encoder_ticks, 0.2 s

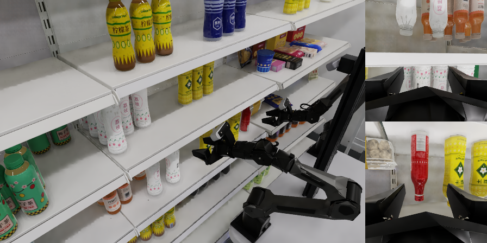R joints 18 78 -5 0 -47 0, 284 -209 140, 89 28 -37, -30 95 0, 70. L joints 16 29 -31 -1 27 1, 216 357 311, 90 25 -34, -27 96 0, 72. Camera -262 885 928, 60 -55 -58, -68 -74 0
2251,2939,1994,2052,1516,2048,70,2231,2383,1693,2035,2358,2054,72

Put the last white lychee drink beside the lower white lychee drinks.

2261,2850,2006,2057,1610,2045,70,2380,2526,1528,2025,2410,2073,71
